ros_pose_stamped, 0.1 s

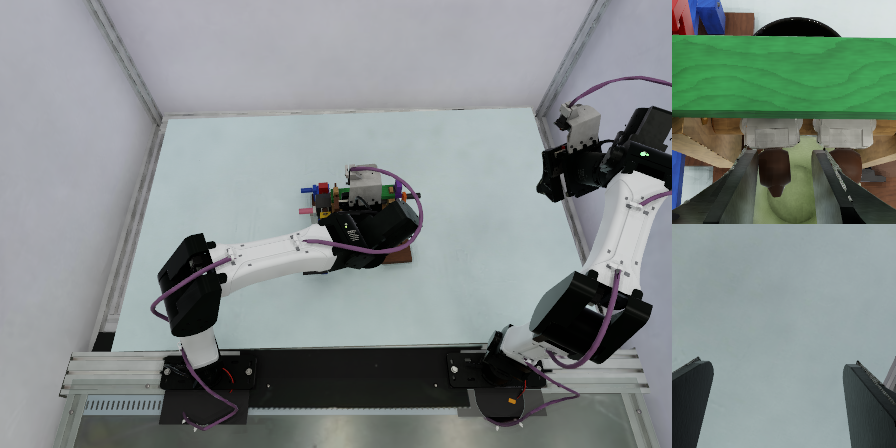R 318 -413 251, 67 23 -71, 38 -92 7, 59. L 290 -23 186, 90 6 -43, 7 -100 2, 24. Camera -185 7 961, 50 2 -87, 0 -100 -3
right_pose: {position: {x: 0.3184, y: -0.4132, z: 0.2510}, orientation: {x: -0.903, y: -0.192, z: -0.381, w: 0.044}}
right_gripper: {position: 0.0591}
left_pose: {position: {x: 0.2900, y: -0.0229, z: 0.1864}, orientation: {x: -0.846, y: -0.035, z: -0.532, w: 0.012}}
left_gripper: {position: 0.0239}

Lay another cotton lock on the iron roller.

right_pose: {position: {x: 0.3313, y: -0.3713, z: 0.2480}, orientation: {x: -0.851, y: -0.316, z: -0.416, w: 0.050}}
right_gripper: {position: 0.0595}
left_pose: {position: {x: 0.2660, y: -0.0200, z: 0.2044}, orientation: {x: -0.848, y: -0.028, z: -0.528, w: 0.024}}
left_gripper: {position: 0.0295}
